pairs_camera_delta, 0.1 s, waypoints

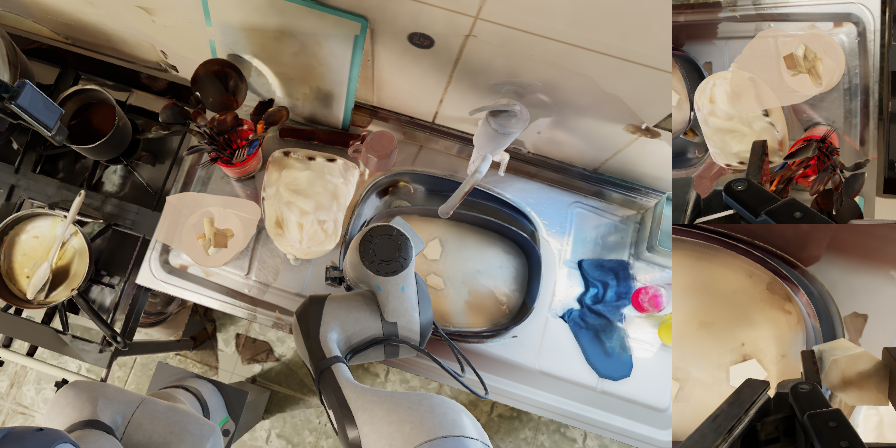R 46 106 1068, -5 22 98, -100 -5 -4, 37. L -370 -113 718, 19 38 91, -93 -24 30, 88. Camera 1368, 0 -23 -97

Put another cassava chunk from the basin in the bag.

R: position x=-60 y=-38 z=-32 rotation rx=-0.8 ry=-0.9 rz=+0.5 grip=-37 | L: position x=+0 y=+0 z=+0 rotation rx=-0.1 ry=-0.1 rz=+0.4
